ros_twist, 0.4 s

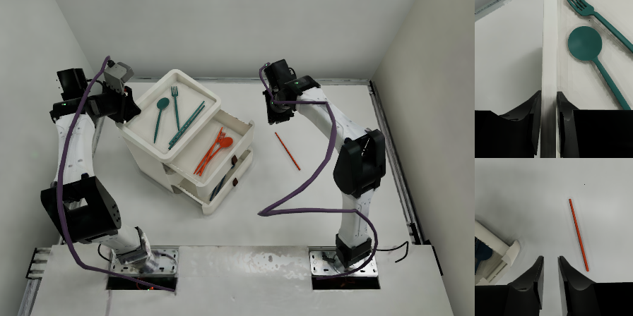R 426 -97 174, 49 9 -87, 17 -99 0, 14. L 392 333 266, 71 -49 -51, -56 -83 2, 16. Camera -182 37 964, 50 -1 -87, 0 -100 2

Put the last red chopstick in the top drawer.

right_twist: {linear: {x: 0.018, y: -0.059, z: -0.136}, angular: {x: -0.07, y: -0.03, z: 0.27}}
right_gripper: {position: 0.014}
left_twist: {linear: {x: 0.000, y: 0.000, z: 0.000}, angular: {x: 0.00, y: 0.00, z: 0.00}}
left_gripper: {position: 0.000}
